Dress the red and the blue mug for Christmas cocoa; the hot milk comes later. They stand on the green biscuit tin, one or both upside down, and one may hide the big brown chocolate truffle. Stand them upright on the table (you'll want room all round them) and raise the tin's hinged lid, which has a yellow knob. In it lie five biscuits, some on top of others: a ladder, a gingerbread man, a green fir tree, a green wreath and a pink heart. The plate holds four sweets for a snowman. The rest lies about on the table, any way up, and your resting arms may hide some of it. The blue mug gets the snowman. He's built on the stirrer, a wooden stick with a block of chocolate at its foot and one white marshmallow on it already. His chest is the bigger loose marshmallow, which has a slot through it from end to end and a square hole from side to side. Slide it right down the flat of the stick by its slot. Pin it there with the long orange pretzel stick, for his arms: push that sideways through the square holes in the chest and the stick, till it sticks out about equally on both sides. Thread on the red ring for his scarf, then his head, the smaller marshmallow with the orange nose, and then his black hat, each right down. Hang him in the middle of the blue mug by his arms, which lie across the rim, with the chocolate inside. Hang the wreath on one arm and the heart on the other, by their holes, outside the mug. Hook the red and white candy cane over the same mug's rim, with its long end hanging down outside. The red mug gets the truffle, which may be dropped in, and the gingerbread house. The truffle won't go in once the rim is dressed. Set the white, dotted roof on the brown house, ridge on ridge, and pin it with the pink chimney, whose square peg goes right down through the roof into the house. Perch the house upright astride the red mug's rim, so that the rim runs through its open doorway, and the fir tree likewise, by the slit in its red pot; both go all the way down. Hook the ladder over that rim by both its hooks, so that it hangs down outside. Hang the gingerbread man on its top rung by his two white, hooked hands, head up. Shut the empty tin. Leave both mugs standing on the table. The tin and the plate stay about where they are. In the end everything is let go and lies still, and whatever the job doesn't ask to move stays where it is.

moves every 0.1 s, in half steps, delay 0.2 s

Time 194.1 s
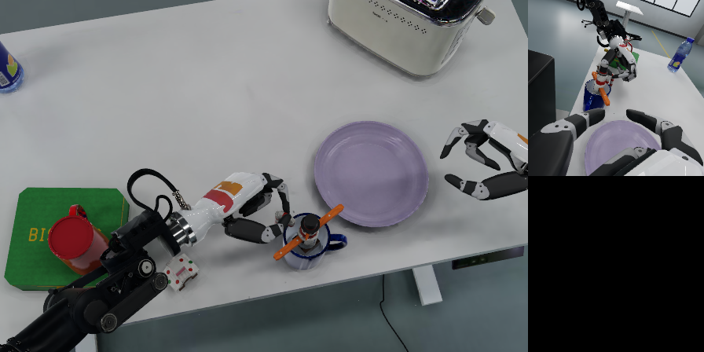C568 R560681326405525482476473593023e616668243 L507706315587541473533493594009e419668250

L502510498
L502518500
L502516500
L502512498
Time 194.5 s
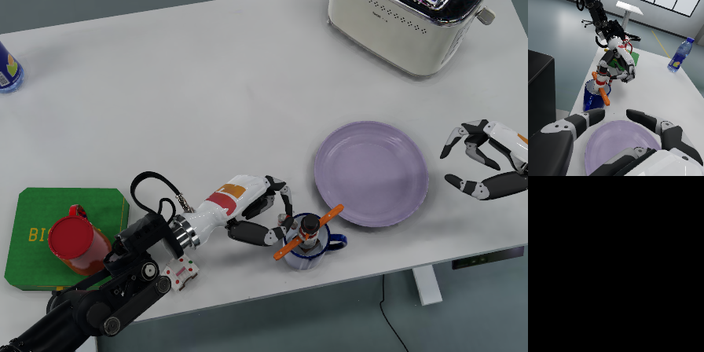C568 R560681326405525482476473593023e616668243 L508708314587541472533493594009e419668249

L500512498
L500512500
L502510500
L502510500
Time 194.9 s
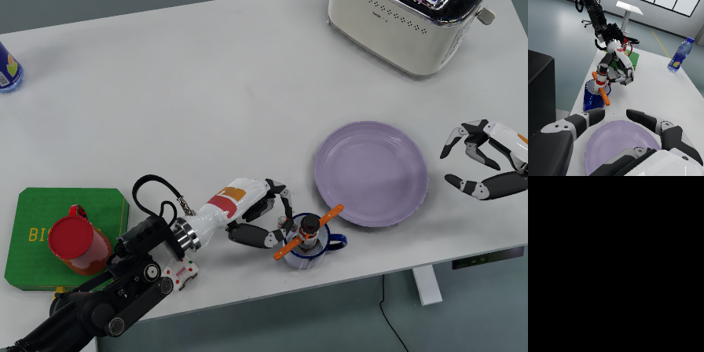C568 R560681326405525482476473593023e616668243 L508710314587541472533493594009e421670249

L502508500
L500508500
L500504498
hold
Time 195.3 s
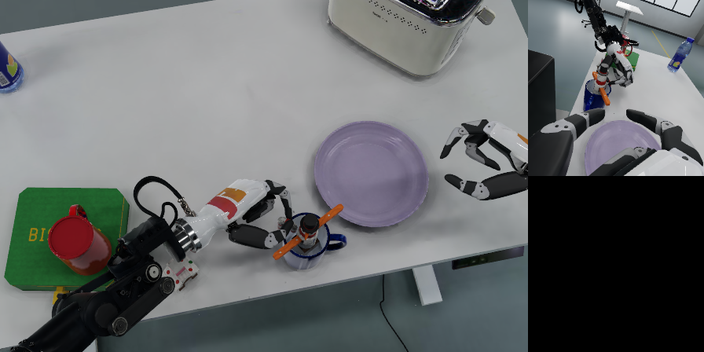C568 R560681326405525482476473593023e616668243 L508712314587541472533493594009e422670249

L500502498500500500520
L500502500500500500520
L500502500500500500512
L500502500498500500505
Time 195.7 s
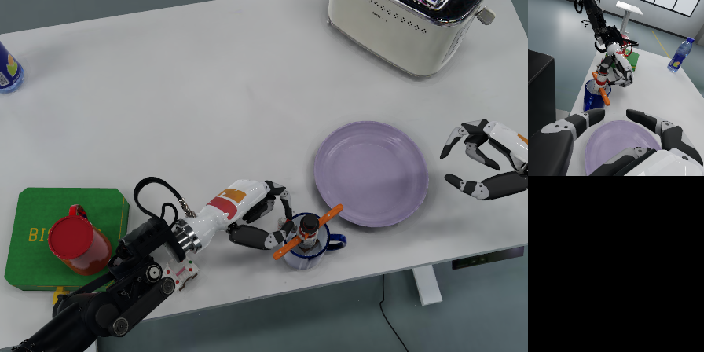C568 R560681326405525482476473593023e616668243 L508712314587541473533493594013e422671249

hold
hold
hold
hold
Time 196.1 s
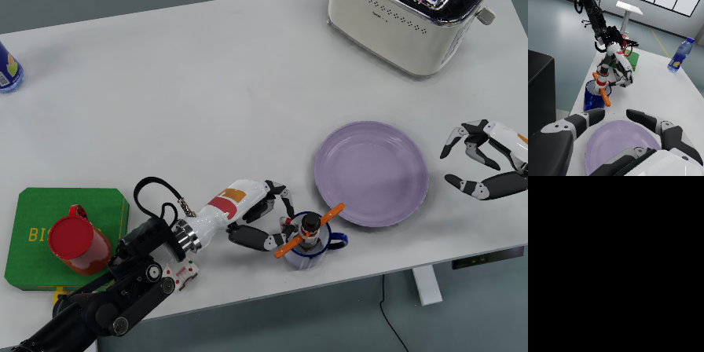C568 R560681326405525482476473593023e616668243 L508712314587541472533493594018e421670249

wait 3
L493484503
L486468508
L479436512495498495500
L477416512490498490500
L487426502481496482507
L500444492474494477507
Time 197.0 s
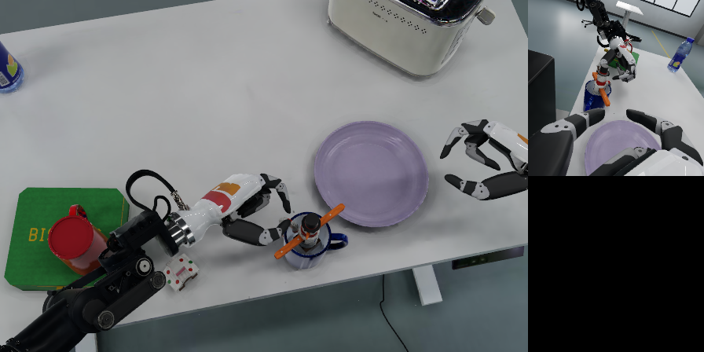C568 R560681326405525482476473593023e616668243 L506705315588537471533497594019e418668249

L509456483470496476513
L509460483470496476511
L509460483472496474507
L507462483470496474500e494522480
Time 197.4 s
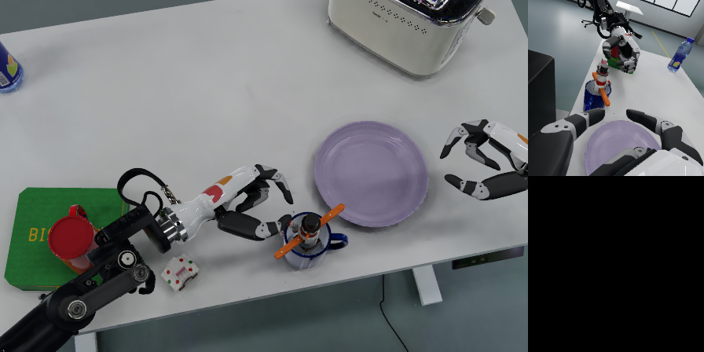C568 R560681326405525482476473593023e616668243 L506693313593517469530511595028e415666247

L507464485470496474500e496522481
L508468481470498474500
L507466485471498472500
L505464487471498472500
